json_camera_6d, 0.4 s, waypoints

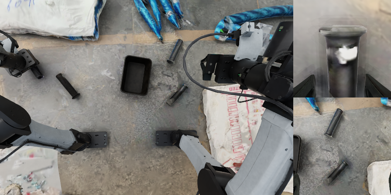R 214 -100 438, -11 -41 91, 99 -1 12, 98. L -510 -143 657, -20 -9 97, 83 -54 12, 56. Camera 714, 11 -6 -99
{"right": {"position": [0.214, -0.100, 0.438], "rotation": [0.043, -0.914, -0.404, 0.993, -0.005, 0.118], "gripper": 0.098}, "left": {"position": [-0.510, -0.143, 0.657], "rotation": [-0.519, -0.834, -0.187, 0.830, -0.544, 0.122], "gripper": 0.056}}

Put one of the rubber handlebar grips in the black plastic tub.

{"right": {"position": [0.214, -0.100, 0.438], "rotation": [0.043, -0.914, -0.404, 0.993, -0.005, 0.119], "gripper": 0.098}, "left": {"position": [-0.502, -0.135, 0.650], "rotation": [-0.513, -0.845, -0.148, 0.840, -0.530, 0.117], "gripper": 0.017}}
